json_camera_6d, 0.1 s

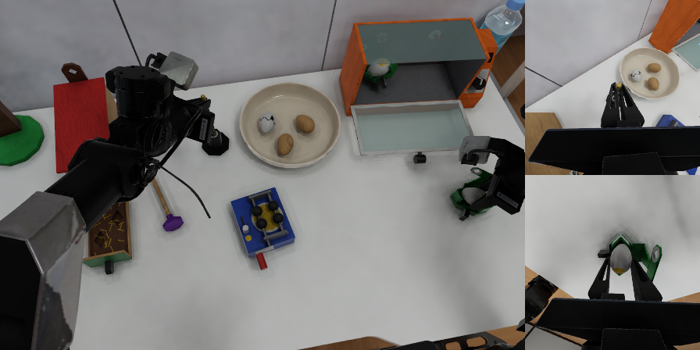R 403 42 695, -20 42 88, 52 -72 46, 34. L -102 -125 650, 38 -46 80, 90 40 -20, 7. Camera 673, 0 -45 -89
{"right": {"position": [0.403, 0.042, 0.695], "rotation": [-0.828, -0.555, 0.073, 0.522, -0.717, 0.461], "gripper": 0.034}, "left": {"position": [-0.102, -0.125, 0.650], "rotation": [0.227, -0.794, -0.564, 0.896, 0.397, -0.199], "gripper": 0.007}}

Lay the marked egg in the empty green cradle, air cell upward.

{"right": {"position": [0.402, 0.044, 0.696], "rotation": [-0.830, -0.552, 0.073, 0.518, -0.716, 0.468], "gripper": 0.026}, "left": {"position": [-0.102, -0.119, 0.660], "rotation": [0.230, -0.795, -0.561, 0.896, 0.398, -0.195], "gripper": 0.000}}
